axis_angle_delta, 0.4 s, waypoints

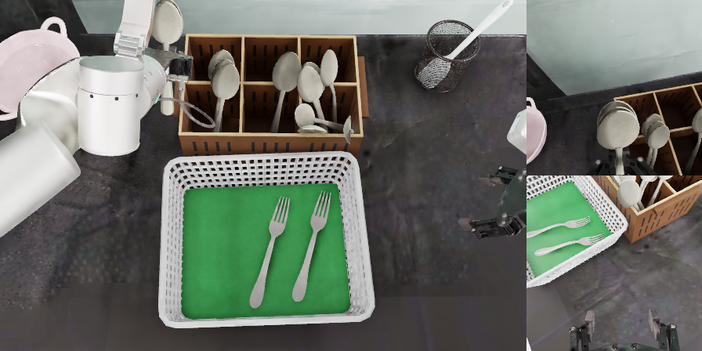R 442 -279 162, 31 57 -76, 88 -47 0, 66. L 618 151 242, 75 -3 -66, -9 -99 -6, 8. Camera 152 4 873, 41 2 -91, 2 -100 -1

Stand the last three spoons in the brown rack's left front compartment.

right position: 0.0 0.0 0.0; gripper: 6.7
left position: 0.6 -1.6 0.0; rotation: -0.72 -0.48 0.50 3.6; gripper: 0.0
